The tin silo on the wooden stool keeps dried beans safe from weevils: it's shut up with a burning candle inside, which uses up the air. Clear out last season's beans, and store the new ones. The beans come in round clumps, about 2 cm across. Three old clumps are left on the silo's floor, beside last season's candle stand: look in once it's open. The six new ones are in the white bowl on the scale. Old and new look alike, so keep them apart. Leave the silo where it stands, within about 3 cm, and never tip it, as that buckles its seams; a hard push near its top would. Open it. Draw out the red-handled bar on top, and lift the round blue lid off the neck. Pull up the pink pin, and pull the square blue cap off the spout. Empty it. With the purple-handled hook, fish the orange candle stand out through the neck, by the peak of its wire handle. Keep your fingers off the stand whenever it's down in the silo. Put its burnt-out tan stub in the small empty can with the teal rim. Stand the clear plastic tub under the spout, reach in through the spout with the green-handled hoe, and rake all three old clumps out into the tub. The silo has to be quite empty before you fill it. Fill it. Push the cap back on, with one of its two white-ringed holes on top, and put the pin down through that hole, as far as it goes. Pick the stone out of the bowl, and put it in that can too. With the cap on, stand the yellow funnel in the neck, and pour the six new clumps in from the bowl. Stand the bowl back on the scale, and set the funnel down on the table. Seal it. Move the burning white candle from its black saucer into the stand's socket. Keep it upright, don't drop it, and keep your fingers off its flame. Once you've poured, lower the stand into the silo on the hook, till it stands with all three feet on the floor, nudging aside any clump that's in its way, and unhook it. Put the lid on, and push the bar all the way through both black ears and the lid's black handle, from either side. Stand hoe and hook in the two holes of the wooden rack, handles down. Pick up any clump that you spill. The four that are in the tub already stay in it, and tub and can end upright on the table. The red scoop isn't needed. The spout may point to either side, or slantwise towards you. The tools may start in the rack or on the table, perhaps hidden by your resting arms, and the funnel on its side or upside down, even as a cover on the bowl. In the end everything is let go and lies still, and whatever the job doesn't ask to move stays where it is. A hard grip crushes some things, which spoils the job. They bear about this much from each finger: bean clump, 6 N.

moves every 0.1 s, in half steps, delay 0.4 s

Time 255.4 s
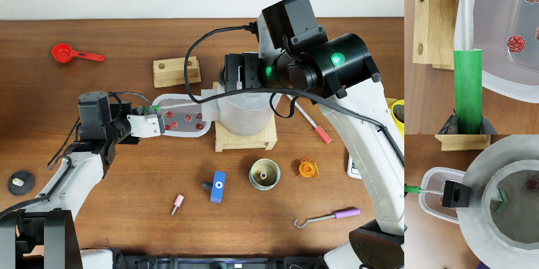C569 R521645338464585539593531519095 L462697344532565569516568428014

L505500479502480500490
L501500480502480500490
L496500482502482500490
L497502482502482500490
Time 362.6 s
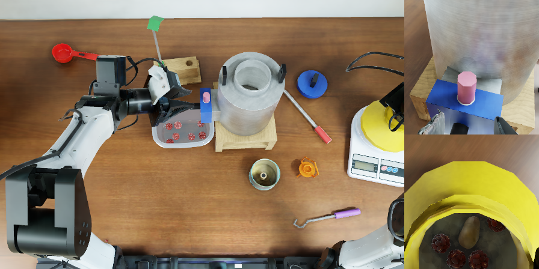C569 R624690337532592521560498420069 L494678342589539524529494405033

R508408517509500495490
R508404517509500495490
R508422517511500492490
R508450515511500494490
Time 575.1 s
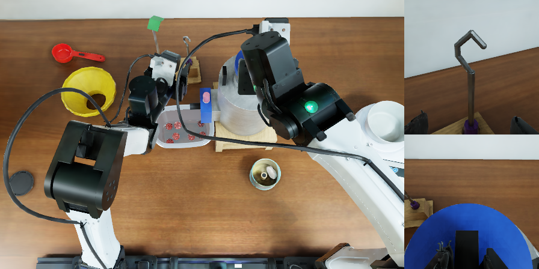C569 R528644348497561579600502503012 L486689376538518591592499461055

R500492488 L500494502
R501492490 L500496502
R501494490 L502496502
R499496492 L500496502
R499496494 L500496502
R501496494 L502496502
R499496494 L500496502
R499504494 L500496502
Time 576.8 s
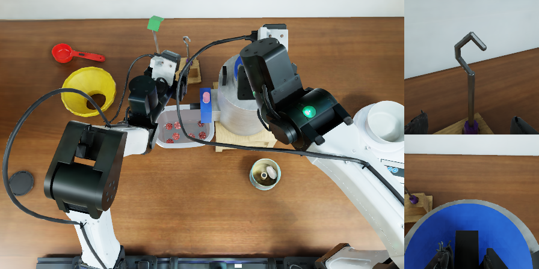C569 R528648347497562578600501504012 L486689376538518591592499461055

R499496496
R499496496
R499496496
R499496496
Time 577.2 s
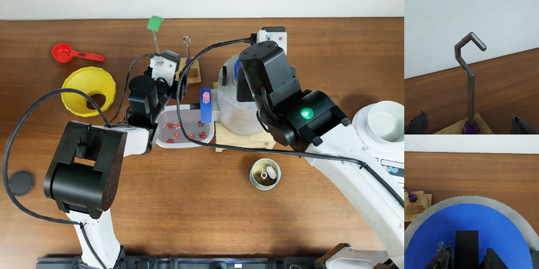C569 R528649347497562578600501504012 L486689376538518591592499461055

R499496496
R499496496
R499496496
R499496496
R499496496
R500496498
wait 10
R500506498
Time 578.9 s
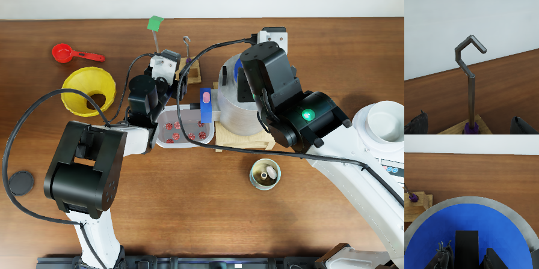C569 R528648347496561579600501504012 L486688377538518591592499461055

R500510498
R500514498
R500514500
R500514500
R500512500
R498514500
R498514502
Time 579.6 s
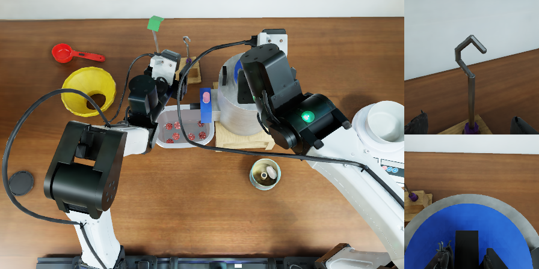C569 R528649347496561579600501504012 L486688377538518591592499461055

R498514502
R498518502
R500516500
R500514500
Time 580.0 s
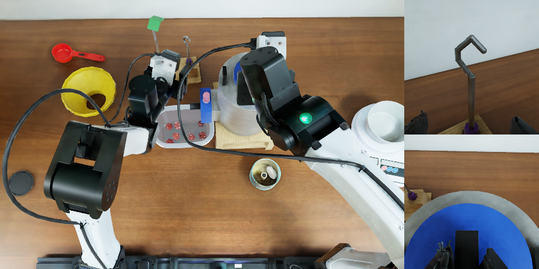C569 R528651347496561579600501504012 L486688377538518591592499461055

R500512500
R500512500
R500510500
R500510500
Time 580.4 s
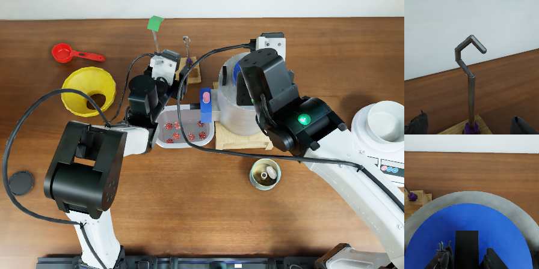C569 R528652347496560580600501504012 L486688377538518591592499461055

R500510500
R500510500
R500510500
R500510500
R500510500
R500510500
R500508500
R500508500
R500508500
R500508500
R500506500
R500506500
R500506500
R500506500
R500506500
R500506500
R500506500
R500506500
R500506500
R500506500498500500526
R500504500498500500526
R500504500498500498519
hold
R503496504
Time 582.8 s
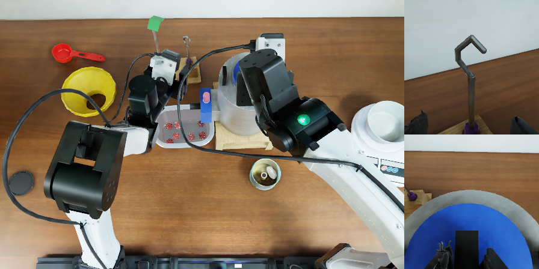C569 R527653347495561579600502505018 L486688377538518591592499461055

R503496506
R503496506
R501496506
R503468492
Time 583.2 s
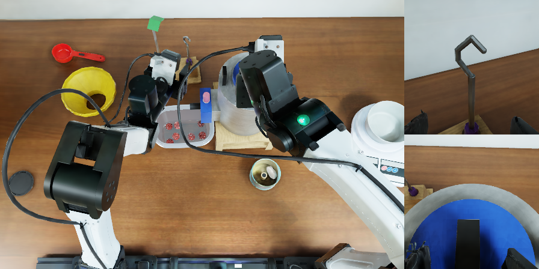C569 R527654346495562578600501506037 L486688377538518591592499461055

R503442479
R515416478501498496500
R526396480501494492500
R558430496494488483500
R582474511484480474500
R603526516475476469500
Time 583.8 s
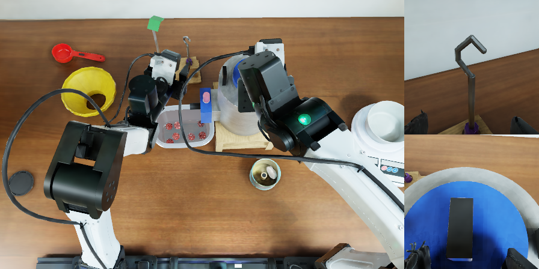C569 R529654342498568573600497507037 L486688377538518591592499461055

R595548515472470472500
R586568510470466476500
R583594502465464479500
R580610495463466483500
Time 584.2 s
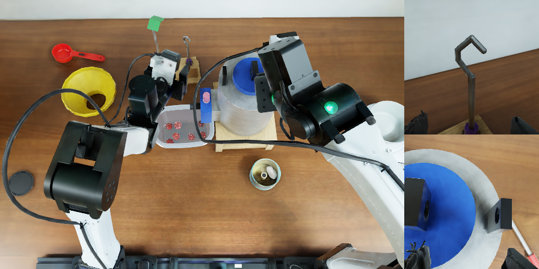C569 R542652340503577563598485513037 L486688377538518591592499461055

R578610491466466489500
R575610489469466494500
R572606492474468500500
R567610491476468503500
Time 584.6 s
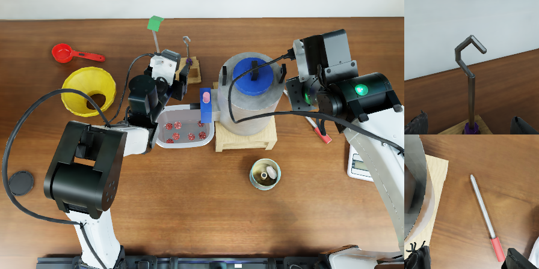C569 R558665340505587549594479528037 L486688377538518591592499461055

R565612487477470507500
R561616485479472511500
R557616486482474513500
R545604490484476514500
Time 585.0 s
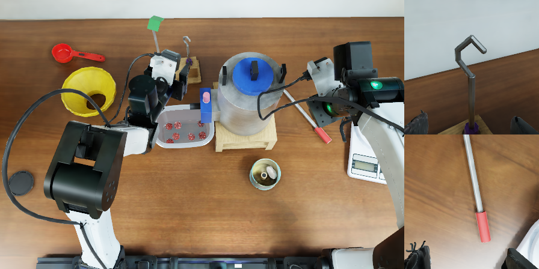C569 R572684337502594533589484542037 L486688377538518591592499461055

R537590493488478514500
R520554501495484511500
R506524503501488506500
R499506508505492503500
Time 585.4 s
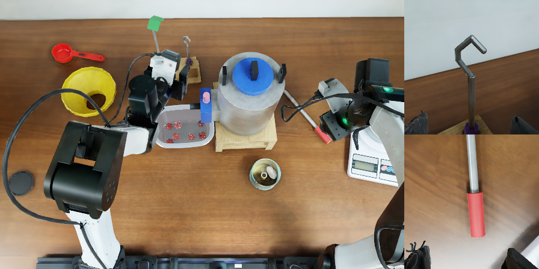C569 R583703334493598520586495551037 L486688377538518591592499461055

R501502510
R503502508
R503502508
R505502507
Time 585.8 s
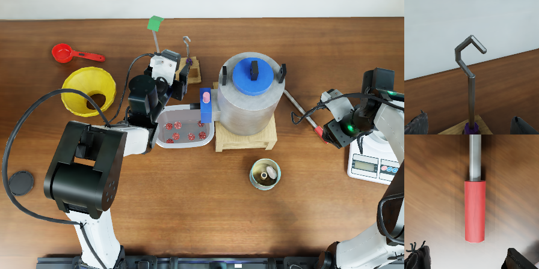C569 R585709333488598516582500557037 L486688377538518591592499461055

R505500507
R505500507
R505500507
R505500507
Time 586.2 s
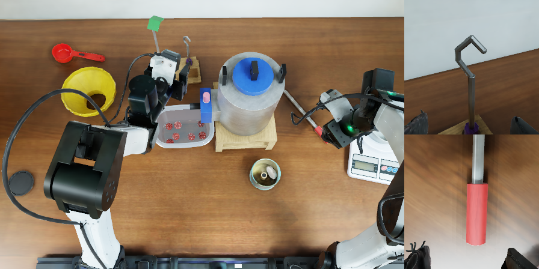C569 R585710333487598517582501558037 L486688377538518591592499461055

R505500507
R505502507
R505502505
R503502504
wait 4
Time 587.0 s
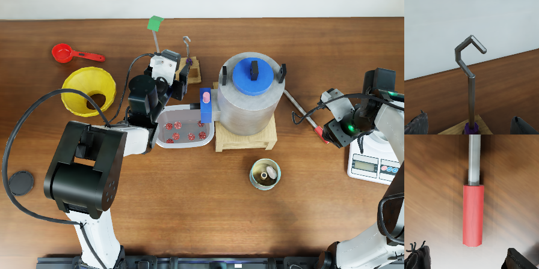C569 R585709333487598518582500558037 L486688377538518591592499461055

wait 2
R501498504
R501498504
R501498504
R501496504
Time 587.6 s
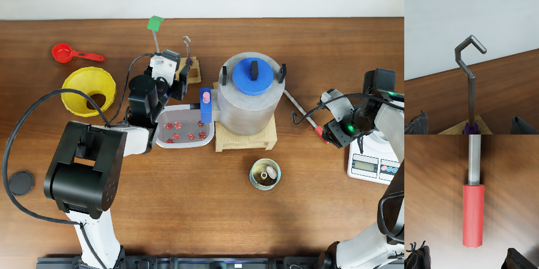C569 R585710333487598517582501558037 L486688377538518591592499461055

R501512506
R499528508500502500500
R497540505
R494544497
R491540491494502501500
R490530485494502501500
R490526485494504501500
R490524485494504501500
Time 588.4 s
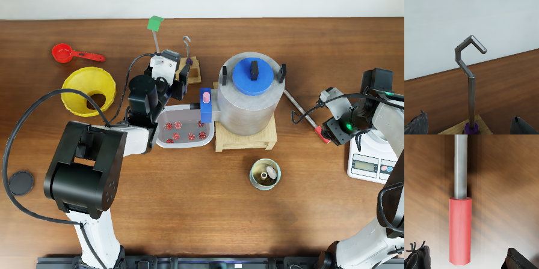C569 R586714337488597520582498558037 L486688377538518591592499461055

R490528485492504501500
R490530485492502501500
R490528487494502501500
R490524485494502501500
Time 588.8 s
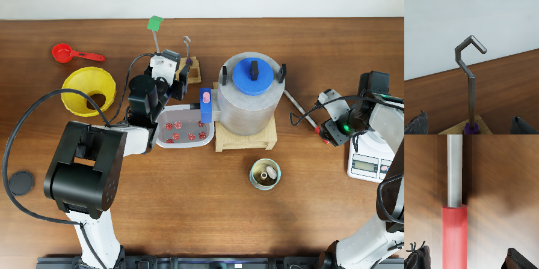C569 R586717337488597520582498557037 L486688377538518591592499461055

R490518483494502501500
R490514483494502501500
R490512485494502501500
R490512485494502501500
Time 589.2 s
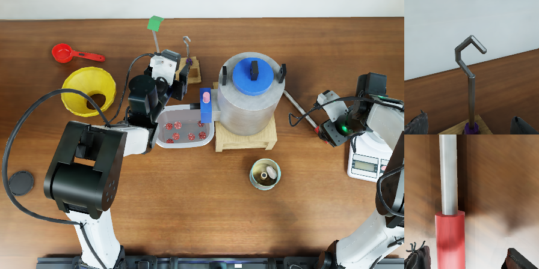C569 R586720338488597520582499557037 L486688377538518591592499461055

R490512485494502501500
R490510485494502501500
R490510485494502499500
R490510485
R490510485
R490510485
R490510485
R494508487
R499506490
R501504494
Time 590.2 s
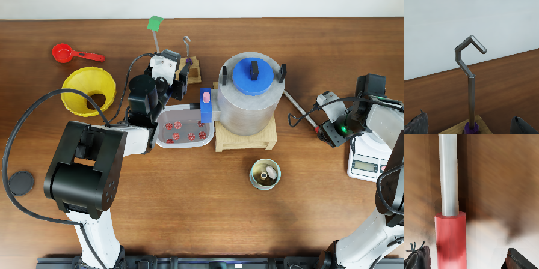C569 R586721338488597519583499556037 L486688377538518591592499461055

R501504494
R499502496
R499502496
R501502496
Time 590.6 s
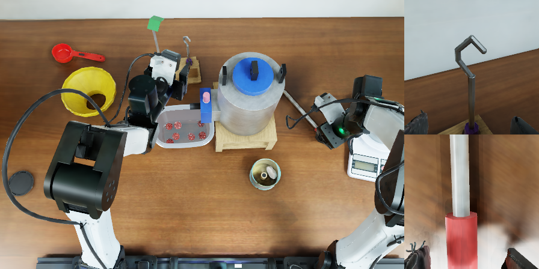C569 R585722336488598518583500556037 L486688377538518591592499461055

R501502496
R501502496
R501502496
R501502496
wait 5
R498500498500500502463 L499472482515512508500
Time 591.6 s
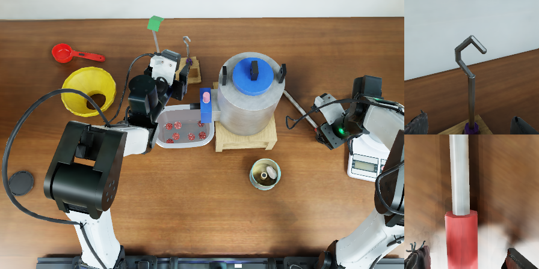C569 R585722336488598518583500556037 L486688377538518591592499461055

R498500498500500502463 L503442463529524518500
R498500500500500502484 L511416434538538529500
R500500500500500500484 L518410415539546535500
R500500500500500500484 L535414402535550535500
R500498500 L546424395529552536500
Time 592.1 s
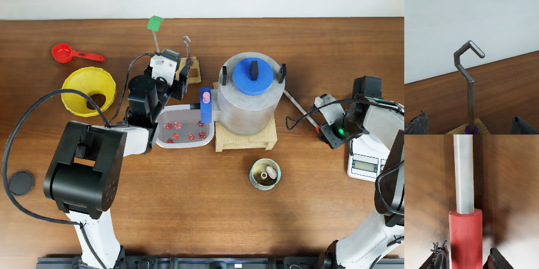C569 R585722336488598517583500556017 L487684375541513590591504458055

R500500500 L555436391523552533500
L559438391521550531500
R500476500 L570444391519550532500
R500452502 L579446390520550529500
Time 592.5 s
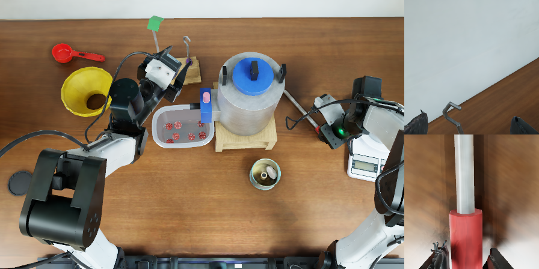C569 R585722336488598517583500556017 L490665363558503581578526443055

R504424512510498501490 L597444400526552529500
R508400531524494499490 L603436413532550528500
R523366561552482497490 L597452442538544525500
R531340580572472498490 L588470463541538520500
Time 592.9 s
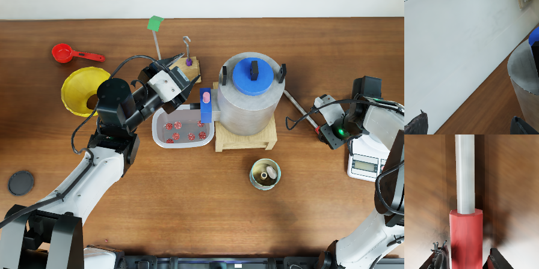C569 R584722334487598513583504555017 L498655347574509566558541429055

R540322585584464496490 L558494484528526514500
R543318577586458492490 L534514495514516510500
R540322567585454486490 L518518499505510505500
R537322561584452480490 L514514500501508504500
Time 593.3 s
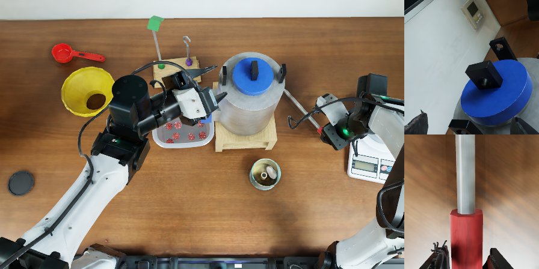C569 R586710336487596524580496560017 L513644336586509550535559428055

R534326552583450474490 L514514500498508502500
R530328542582450468490 L514512500498506502500
R525336533581452460490 L514514500498506502500
R519346524581452456490 L512514500498506500500
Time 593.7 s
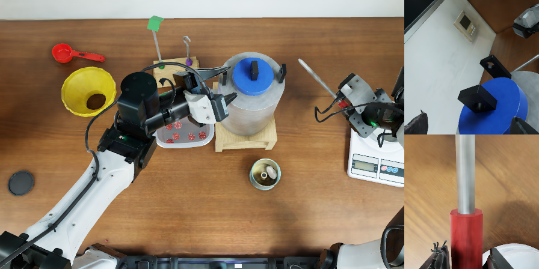C569 R593692344485584553570472565017 L516644335588509547530565430055

R508370511574454453490 L512514500496506501500
R498400498568456452490 L514516500496506501500
R484428490562458453490 L514516500496506501500
R479442483560460451490 L512516500496506501500
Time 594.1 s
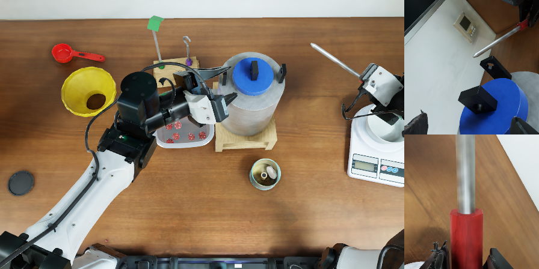C569 R600668352483556581546432557017 L516644335588509546530566431055

R467456478547466459490 L512516500496506503500
R456464476538472466490 L512516500496506503500
R451466479525482478490 L514516500496506501500
R445464483518488485490 L512516500496506501500
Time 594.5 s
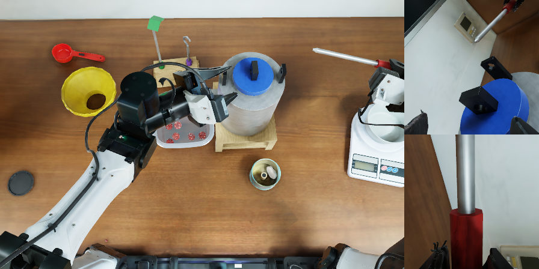C569 R601659354478531592517408535017 L516644335588509546530566431055

R458462490513492490490 L512516500496506501500
R479462493513496492490 L512516500496506501500
R497466494511500492490 L512516500496506501500
R499470494509500493490 L514516500496506501500
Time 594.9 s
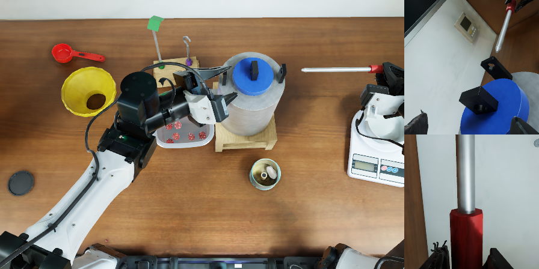C569 R595659352472524593504403526017 L516644335588509546530566431055

R499468494509500493490 L514516500496506501500
R499468494509500495490 L514516500496506503500
R499468494509500495490 L512516500496506503500
R499468494509500495490 L512516500496506501500
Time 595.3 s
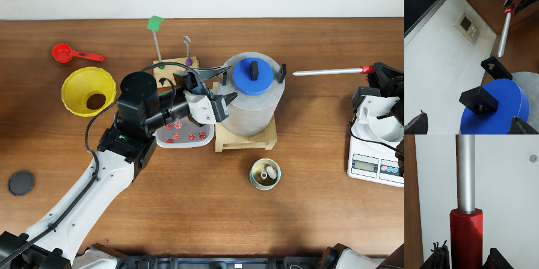C569 R593658351470523593502403524017 L516644335588509546530566431055

R499468494509500495490 L512516500496506501500
R499468494509500495490 L512518500494506501500
R499468494509500495490 L514516500494506501500
R499472496507500495490 L514516500496506501500
R500480498506500497490 L512516500496506501500
R500490500 L512518500496506501500
R502492500 L512518500496506503500
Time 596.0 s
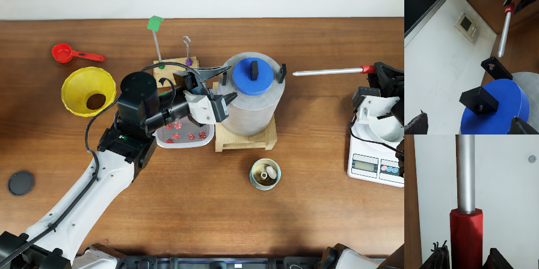C569 R593657351470522593501403524017 L516644335588509546530566431055

R502492500 L514518500494506503500
R502492500 L514518500494506501500
R500492500 L512516500496506501500
R500492500 L512516500496506501500
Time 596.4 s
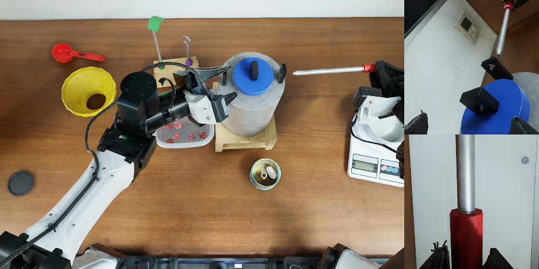C569 R592655351470521593500402522017 L516644335588508546530566431055

R500492500 L512516500496506501500
R500492500 L512516500496506501500
R500492500 L512516500496506501500
R500494502 L512516500496506501500
R500496502 L512516500496506501500
L512514500496506501500
L508506499
